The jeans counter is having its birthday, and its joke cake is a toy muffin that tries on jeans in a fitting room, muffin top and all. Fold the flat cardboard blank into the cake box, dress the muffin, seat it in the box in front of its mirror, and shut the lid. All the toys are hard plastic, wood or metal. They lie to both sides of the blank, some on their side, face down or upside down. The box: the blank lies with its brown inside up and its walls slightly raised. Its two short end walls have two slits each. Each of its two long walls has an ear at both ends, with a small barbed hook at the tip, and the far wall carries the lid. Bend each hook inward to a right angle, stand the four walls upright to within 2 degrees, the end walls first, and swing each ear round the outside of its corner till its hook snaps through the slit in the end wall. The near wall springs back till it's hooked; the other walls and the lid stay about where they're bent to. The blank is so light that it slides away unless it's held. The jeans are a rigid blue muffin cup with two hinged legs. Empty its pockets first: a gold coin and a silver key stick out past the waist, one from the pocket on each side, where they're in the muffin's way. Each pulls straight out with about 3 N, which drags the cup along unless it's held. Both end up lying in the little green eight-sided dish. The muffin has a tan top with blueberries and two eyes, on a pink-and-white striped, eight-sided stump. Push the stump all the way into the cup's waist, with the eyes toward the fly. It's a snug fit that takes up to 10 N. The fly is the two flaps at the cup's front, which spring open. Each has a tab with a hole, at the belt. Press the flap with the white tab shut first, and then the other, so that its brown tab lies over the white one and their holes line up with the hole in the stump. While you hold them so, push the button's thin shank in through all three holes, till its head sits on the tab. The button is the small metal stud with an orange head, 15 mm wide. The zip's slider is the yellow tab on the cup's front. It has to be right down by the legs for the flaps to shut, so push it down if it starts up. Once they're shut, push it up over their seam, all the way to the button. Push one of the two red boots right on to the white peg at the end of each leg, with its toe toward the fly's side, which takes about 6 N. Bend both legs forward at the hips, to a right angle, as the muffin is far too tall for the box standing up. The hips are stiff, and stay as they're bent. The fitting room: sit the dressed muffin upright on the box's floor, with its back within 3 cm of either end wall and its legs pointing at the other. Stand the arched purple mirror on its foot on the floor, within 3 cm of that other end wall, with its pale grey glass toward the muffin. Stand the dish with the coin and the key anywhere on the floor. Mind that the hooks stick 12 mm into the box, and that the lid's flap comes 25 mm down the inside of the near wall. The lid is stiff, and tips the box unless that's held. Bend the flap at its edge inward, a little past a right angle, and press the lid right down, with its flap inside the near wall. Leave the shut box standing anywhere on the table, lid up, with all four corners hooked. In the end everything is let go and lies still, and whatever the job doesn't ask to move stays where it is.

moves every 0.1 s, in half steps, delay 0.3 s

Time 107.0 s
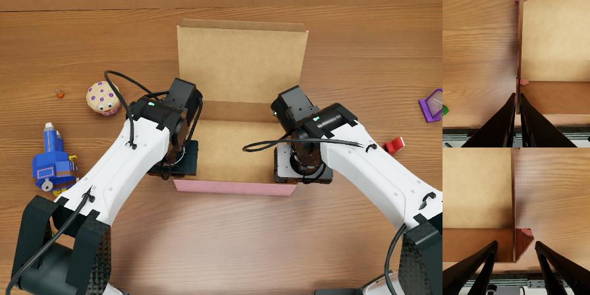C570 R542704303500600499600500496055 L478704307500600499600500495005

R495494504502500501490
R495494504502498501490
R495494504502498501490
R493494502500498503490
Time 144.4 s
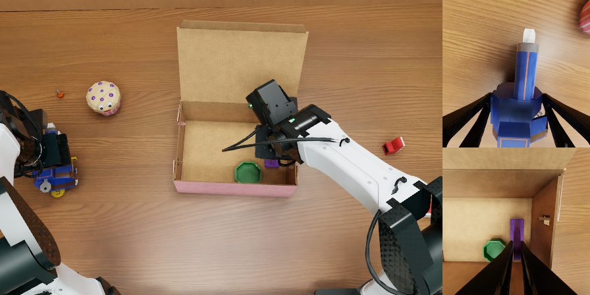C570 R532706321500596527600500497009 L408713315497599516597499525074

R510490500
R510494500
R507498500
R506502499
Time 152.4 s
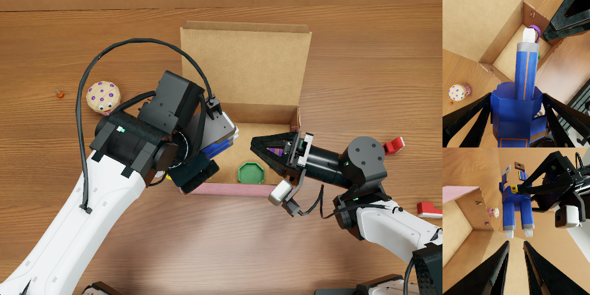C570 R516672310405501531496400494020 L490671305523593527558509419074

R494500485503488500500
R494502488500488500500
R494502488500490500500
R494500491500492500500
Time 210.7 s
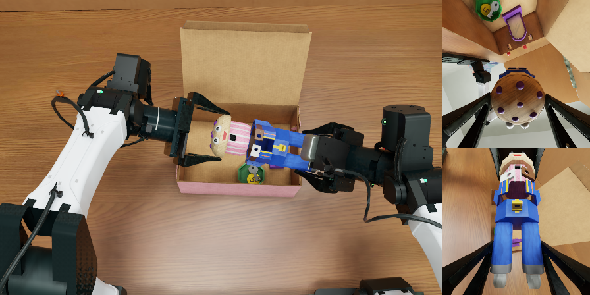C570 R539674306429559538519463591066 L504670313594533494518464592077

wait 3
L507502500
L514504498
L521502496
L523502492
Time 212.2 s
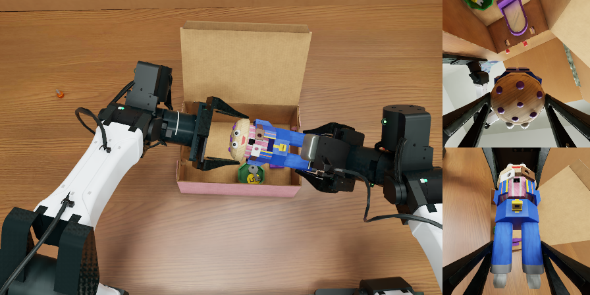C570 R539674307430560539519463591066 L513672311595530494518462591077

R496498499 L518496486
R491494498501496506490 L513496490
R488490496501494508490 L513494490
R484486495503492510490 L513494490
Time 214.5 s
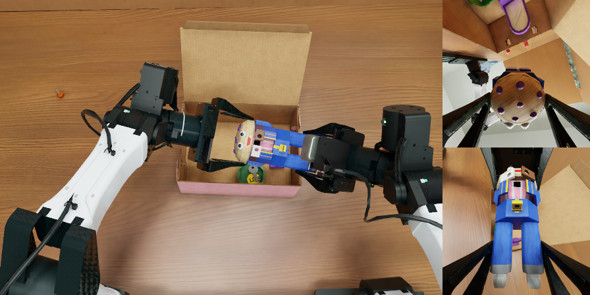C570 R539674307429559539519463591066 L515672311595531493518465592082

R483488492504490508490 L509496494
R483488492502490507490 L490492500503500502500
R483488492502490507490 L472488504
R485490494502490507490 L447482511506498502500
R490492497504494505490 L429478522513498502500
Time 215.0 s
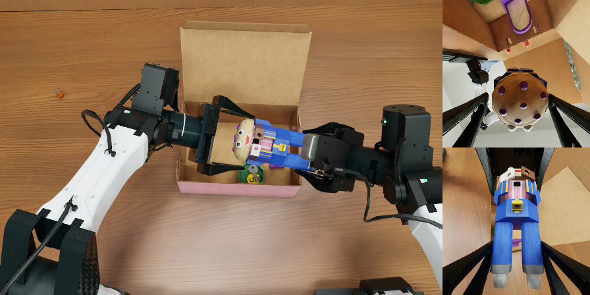C570 R539674307429559539520464591066 L515671310595531493518466592087

R490510477494498501490 L428490533526494505500
R492536457485502494490 L433504547540492507500
R489552434477506490490 L436518542539492511500
R496556445477506490490 L451518536530492513500
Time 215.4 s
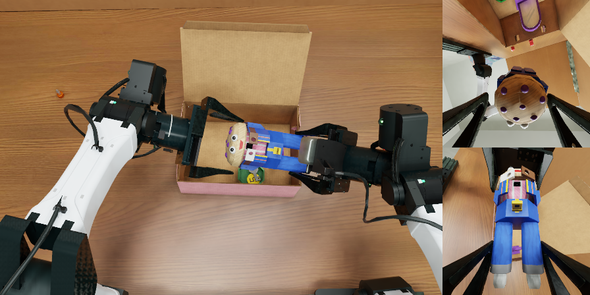C570 R535671305423554534515463592066 L508668308594531491519472594087

R489564434473500492490 L447524541534490518500
R487568430472498491490 L445528541534488521500
R487570423471500489490 L437534541536486525500
R500556450478506489490 L447530531528488523500
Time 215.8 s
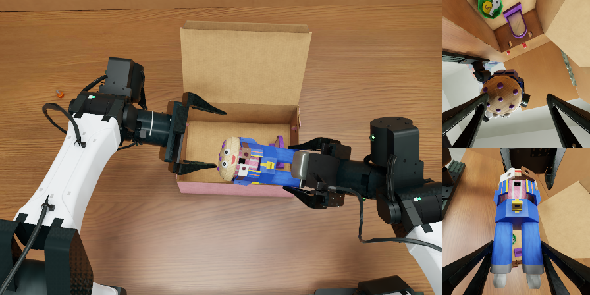C570 R532674297423556530513467593066 L502668311594533497517461590088

R501562458476508485490 L446536525526488525500
R498574456474506481490 L441538529528486526500
R490586443471502479490 L431542533530484530500
R485594459475504476490 L428544533531484533500
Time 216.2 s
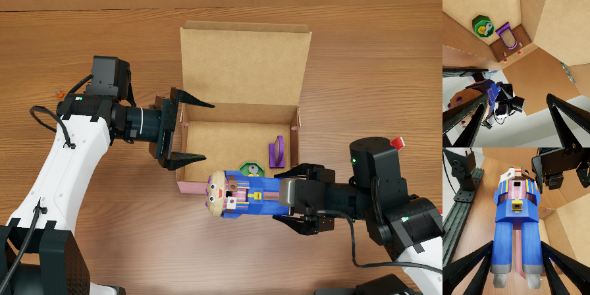C570 R527678286420557518504475597066 L497669315593538505516449584088

R481598478476506475490 L426546532532486534500
R478606489474510471490 L426546532532486534500
R482618497474512468490 L423546533531486535500
R485620504477514468490 L421546533531486538500
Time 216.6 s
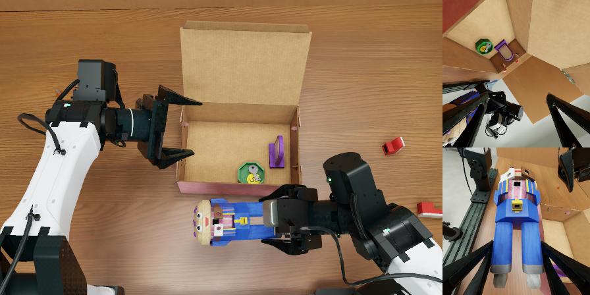C570 R520686276420560505494485599066 L490673318589544515517439577088

R491614508481516468490 L422544531529486539500
R507612508487518470490 L412548534531486543500
R521610508494518475490 L404552538534486548500
R531600508497518478490 L396556540535486553500
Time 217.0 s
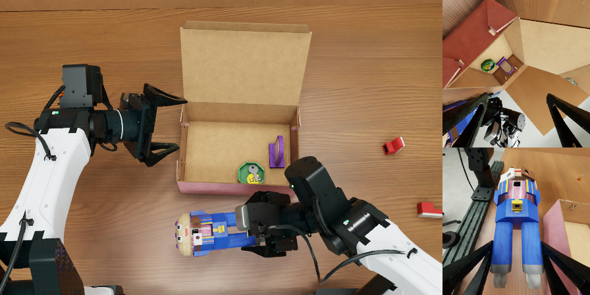C570 R511697275424565494489496599066 L483677322582550526521430568088

R535588503497516478490 L393558537534486555500
R535566503498516479490 L390558538534486558500
R531548505497514480490 L387558538530488560500
R530540507499514482490 L387556535527488560500
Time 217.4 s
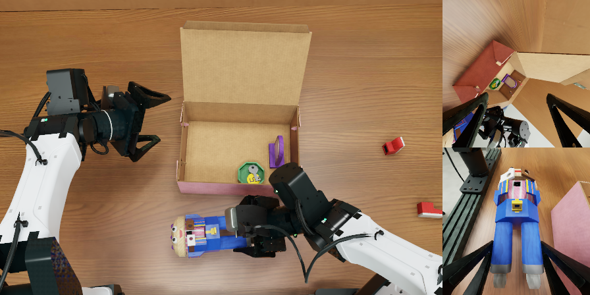C570 R509709275426567493490499599066 L473682327572557540530423556088

R528538509500514483490 L384558536526488562500
R528536509500514483490 L381566533522488564500
R528536509500514483490 L379570532517486565500
R527534508500512483490 L379576532512486564500
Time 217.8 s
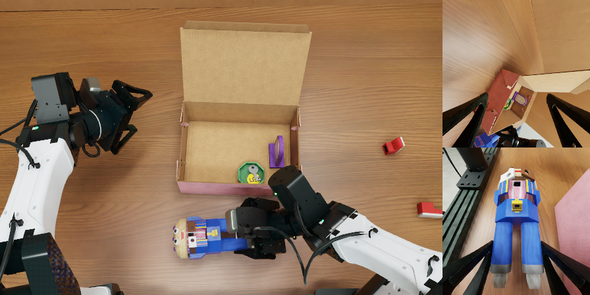C570 R509711275427568493490501600066 L461686334557562554546422542088

R521526508502510487490 L377578528509486564500
R514516511502508491490 L402566514503488550500
R510508507502504494490 L400566513502488551500
R506506505 L394564518504486555500
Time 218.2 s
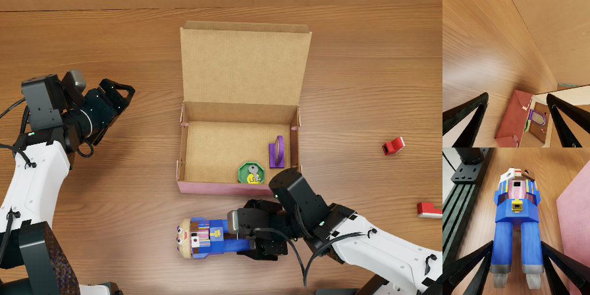C570 R512714274430571494493501600066 L449691340539564566564429531088

R506506505 L404560511498486546500
R506506505 L400566508495484546500
R506506505 L390564513501484553500
R506506505 L402560507497486545500
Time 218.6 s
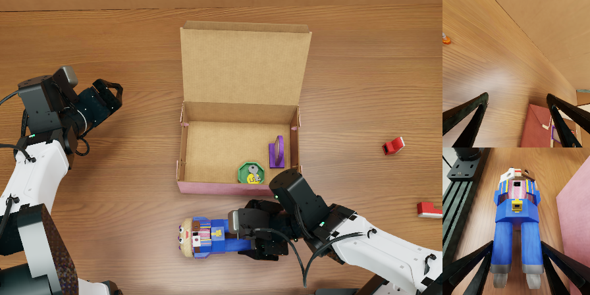C570 R512715275430572495494501600066 L440696345525565572576441527088

R506506505 L399568502491484548500
R505506504 L391564509495484554500
R505504504 L402558504493484547500
R505504504 L400562500488482546500
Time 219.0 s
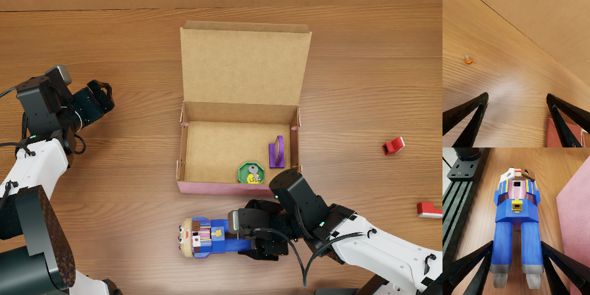C570 R512715275430572495494501600066 L431700349512564576585454525088

R504504505 L399552505493482547500
R504504505 L395550507494482545500
R502504504 L411540499491482536500
R502504504 L417532498492482534500
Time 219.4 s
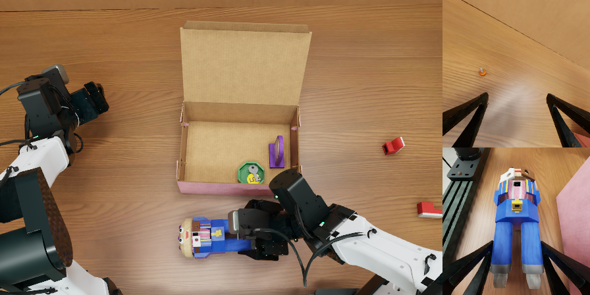C570 R512715275430572495494501600066 L423706353500563578591469526088

R502504504 L420522503495484534500
R502504504 L420524503495484531500
R502504504 L422526501492484527500
R503504502 L424520501494484525500
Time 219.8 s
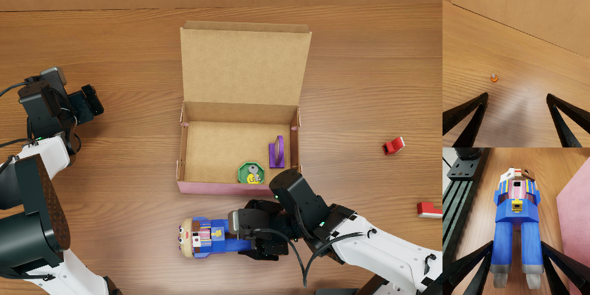C570 R512715275430572495494501600066 L417710355490562578594481527088

R503504502 L426516502495484526500
R503504502 L429516502494484525500
R503504502 L430518500495482524500
R502502504 L431518499494482521500
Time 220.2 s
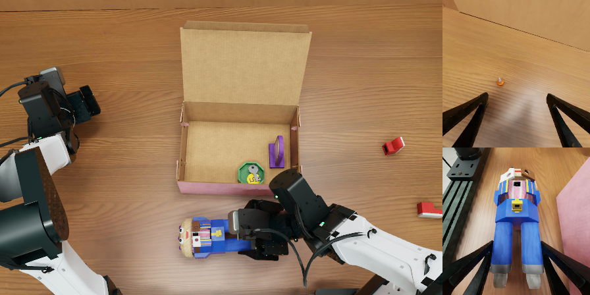C570 R512715275430572495494501600066 L414712356485561578595488528088

R503504502 L436516495494484518500
R502502504 L440514493494484515500
R502502504 L443510493495484516500
R503502502 L445510494495484514500
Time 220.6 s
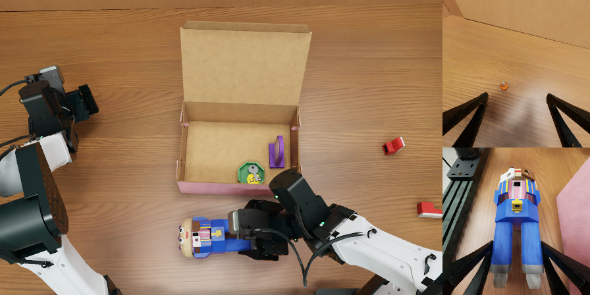C570 R512715275430572495494501600066 L411713357481560578596492529088

R503502502 L446512492495486514500
L446512492495486514500
L454512491494488511500
L472506494497490508500
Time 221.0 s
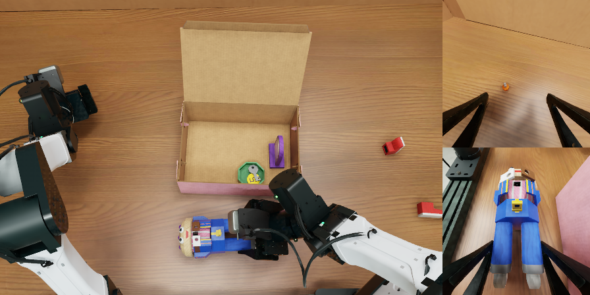C570 R512715275431572496494500600066 L410713357480560578595494529088

L486500499499494504500
L494498501
hold
hold
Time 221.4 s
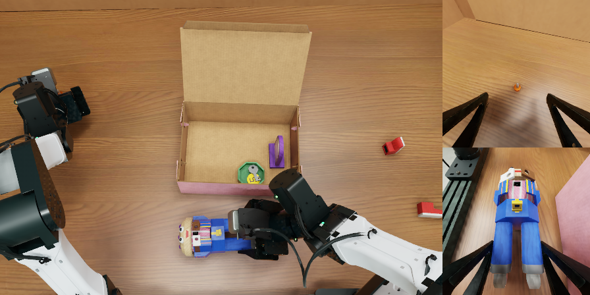C570 R512715275431572496494500600066 L405715356473560575594499534088

hold
hold
L501518508500502500460
L499532514500502500460
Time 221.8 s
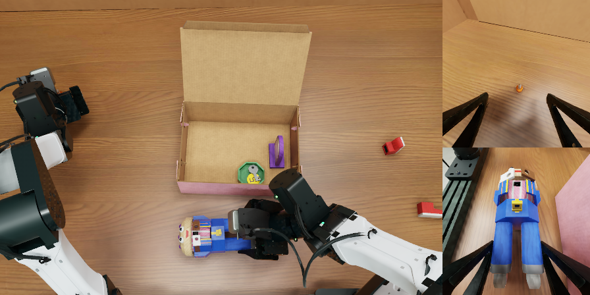C570 R512715275431572496494500600066 L404715356472560575594500535088

L501542516498502499469
L504536511497502498487
L502522514498502499494
L502512517
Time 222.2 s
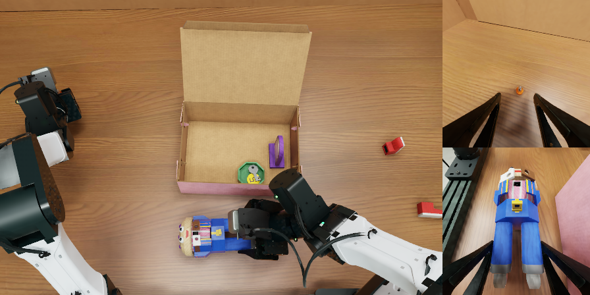C570 R512715275431572496494500600066 L403718358471560575594500535045

L502510517
L504508511
L504510511
L503508512
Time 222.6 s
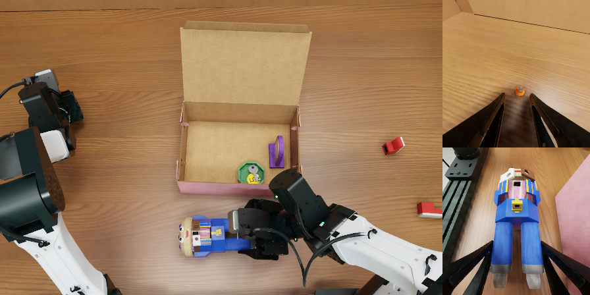C570 R512715275431572496494500600066 L403722360472561574594500535036

L502510514
L503508512
L505508506
L509508502
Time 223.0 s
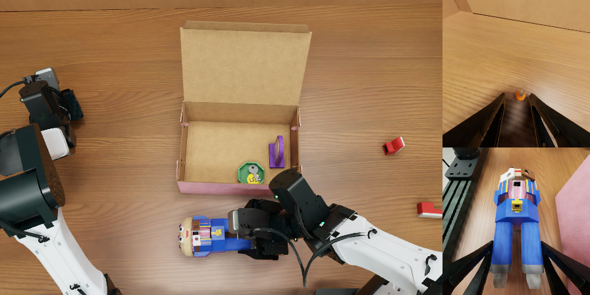C570 R512715275431572496494500600066 L402723362472560574594500535036

L508508499
L508508499
L508508499
L506508499
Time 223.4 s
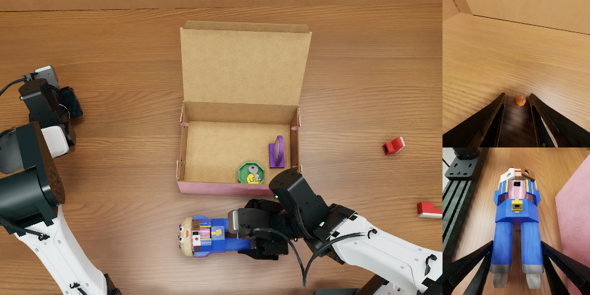C570 R512715275431572496494500600066 L401723363471560575593500536036

L504508498
L504508498
L504508498
L504508498
L504508498
L502508497
L502508497
L502508497
L502506497
L502506497
L502506497
L502506497
L502508497
L502506497
L502506497
L502506497
L502506497
L502506497
L502506497
L502506497
L502506497
L502506497
L502506497
L502506497
L502506497
L504504498500500500464
L507504500500502500464
L508504499500502497486
L508504499500502497486
L508504499500502497486
L508504499
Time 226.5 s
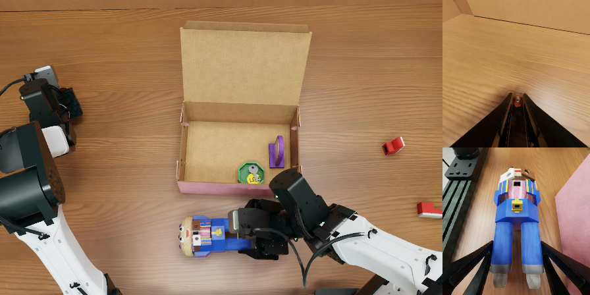C570 R512715275431572496495500600066 L401723363470559575593501536015

L508504499
L508504499
L508504499
L508504499
L508504499
L508504499
L508504499
L508504499
L508504499
R500502500500500500520 L510480497
R500502500500500500520 L510456497
R504478498499500502516 L520444483488504496490
R485430484496488519500 L527432470480504493490
R471392486495484531500 L529426461475506494490
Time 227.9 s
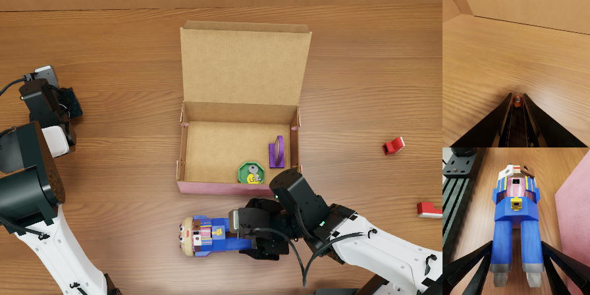C570 R515717276435576499498499600075 L401723363471560574593501536015

R454366495499482542500 L527420463475506494490
R414370496497482555500 L520416473480506497490
R385382487492480564500 L516410482486508499490
R381398476483480562500 L507408498495506504490
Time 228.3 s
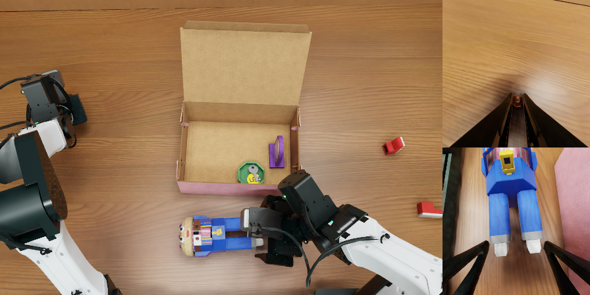C570 R522716276444583501505502600084 L408723353478578559594501533015

R377424461475478561500 L505406504499508504490
R375448457473478560500 L504402505499508504490
R382466447467476555500 L502400507499508504490
R425480434464476538500 L506396505498508503490
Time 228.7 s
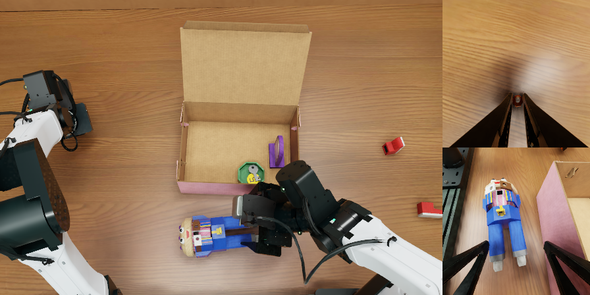C570 R512707281431572507507496600084 L415723342487592538596502530015

R458484429466474522500 L512398501495510504490
R476480432474472518500 L514404495490512503490
R476478435480470517500 L514412495490512503490
R476476435482470517500 L512424494489512502490
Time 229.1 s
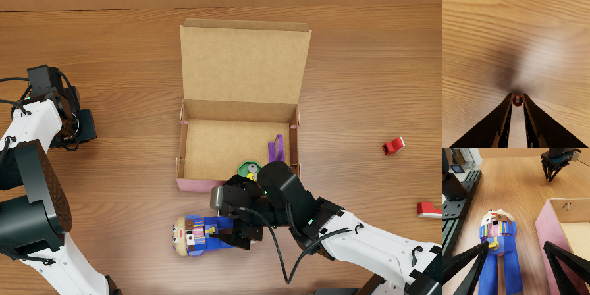C570 R499705284419558507509501600084 L420722333494598518597501525015

R476476435484468518500 L516440489484512501490
R480476443485470516500 L516456485483514500490
R481472456487476518500 L519470482480516500490
R482472464490478517500 L517474480478516499490
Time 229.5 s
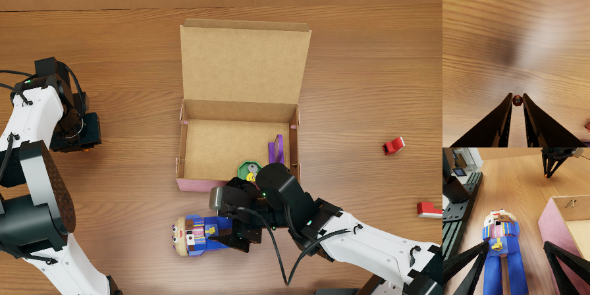C570 R498705282418558505509504600084 L427716324500600497598500518015

R485474469492482514500 L516476482478516499490
R491480476493486510500 L503474502493512502490
R493484482496488509500 L500484510499512504490
R494486488497492508500 L496490512502510504490
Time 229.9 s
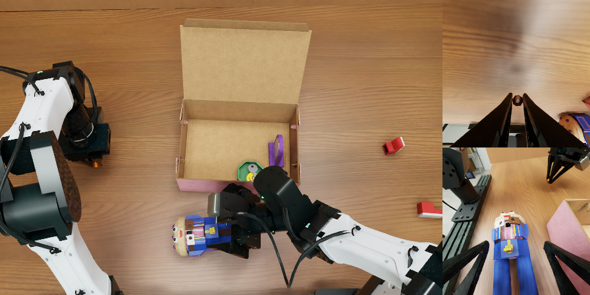C570 R497704278417555498503508600084 L434716313505596471599498511015

R496488495499496504500 L495492514502508504490
R497492500 L488496519508506506490
R498494503 L486498525512504507490
R498494503 L484500528515504506490
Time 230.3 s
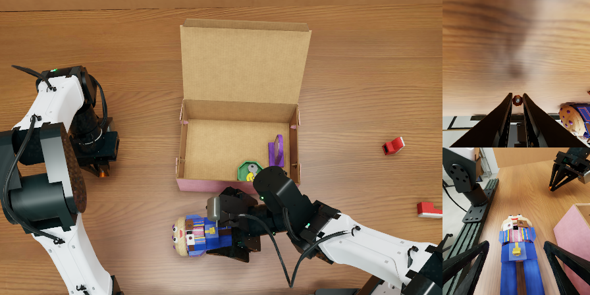C570 R496703275415552492497511599084 L437719309506591460600496506015

R498494503 L484502525515504506490
R499494504 L484500521512504507490
R499496504 L483498522512502507490
R499496504 L483500522512502507490
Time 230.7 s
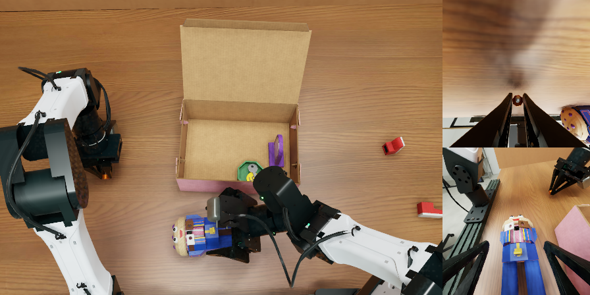C570 R496703275415552491497511599084 L438722309506591458600496505015

R499498504 L483500522514502508490
R499498504 L483496522514502508490
R499498504 L484496518512502507490
R499498504 L484496518512502507490
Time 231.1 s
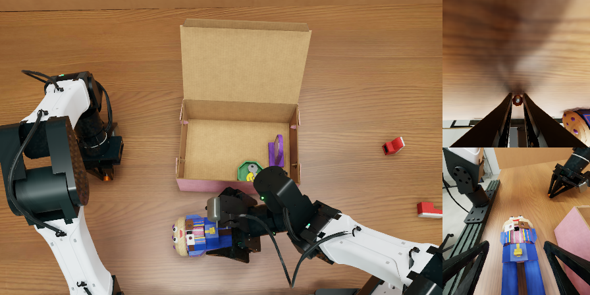C570 R496702275415551491496511599084 L438724308506591458600496505015

R499498504 L484496518512502507490
L484496518512502507490
L484496518512502507490
L484496518514502505490
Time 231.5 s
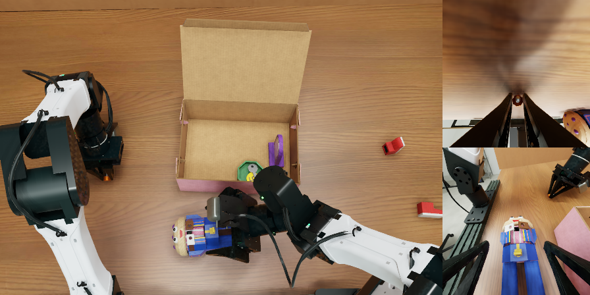C570 R496702275415551491496511599084 L438724308505591458600496505015

L484496518514502505490
L484496518511502506490
L484496518511502506490
L483496520512502504490
L484496518511502506490
L484496518511502506490
L484496518512502504490
L489494512508500503530
L495494506503500502530
L492496507503500502521
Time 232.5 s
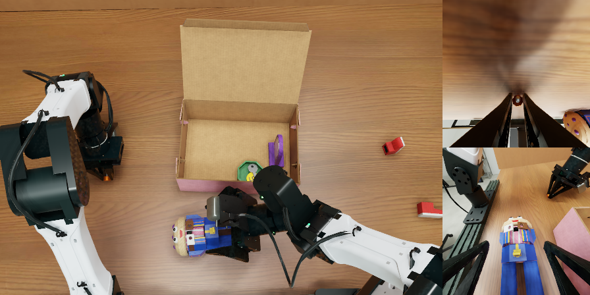C570 R496702276415551492497511599084 L438724308505591458600496505015

L486498512508500503500
L486476512508500503500
L486454512508500503500
L487448510519500504500
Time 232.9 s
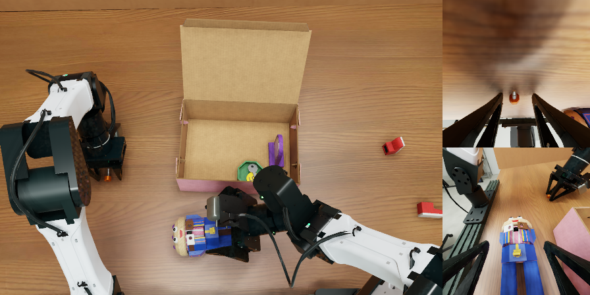C570 R496702276415551492497511599084 L439724308506590457600496504043

L483446522538500506500
L485448524554498508500
L484444525564498508500
L483450520565498506500
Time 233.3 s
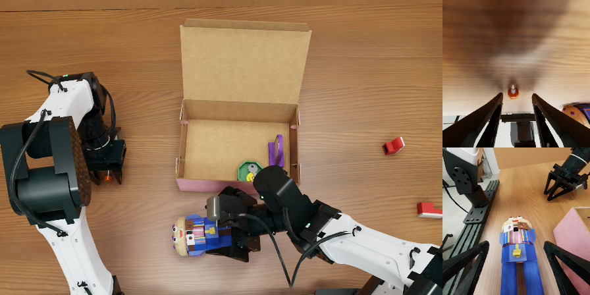C570 R496702276415551492497511599084 L439723305506589455600495504043

L484454515562498504500
L486456515562498504500
L488456516562500504500
L489454514562500504500
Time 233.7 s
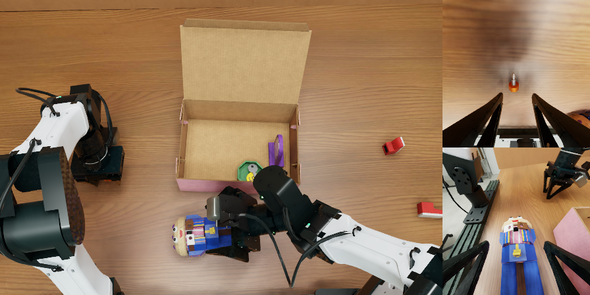C570 R496702276415551492497511599084 L439721304503598478600497503043

L488454516562500504500
L488454516562498504500
L489454514562498504500
L489454514562500504500
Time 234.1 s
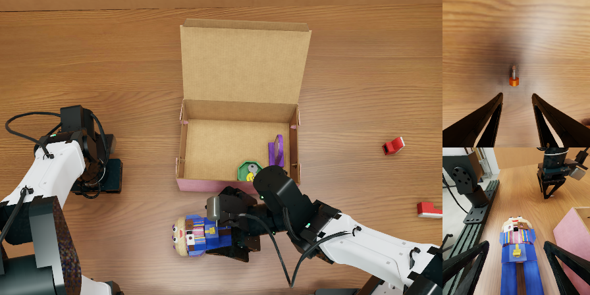C570 R496702276415551492497511599084 L439720302502600505600498503043

L489454514562500504500
L489454514561500505500
L490456513559500504500
L490454513561500505500
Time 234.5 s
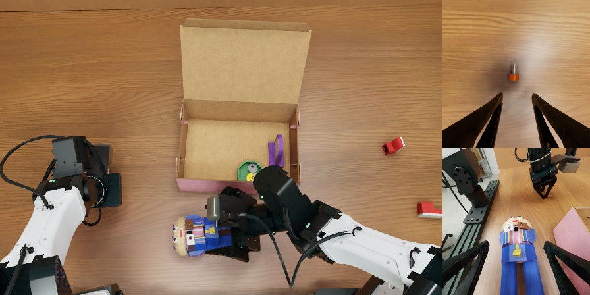C570 R496702276415551492497511599084 L439720301501595532600498503043

L492454511561500505500
L491456516546502505500
L491458518529502504500
L489456524522502504500
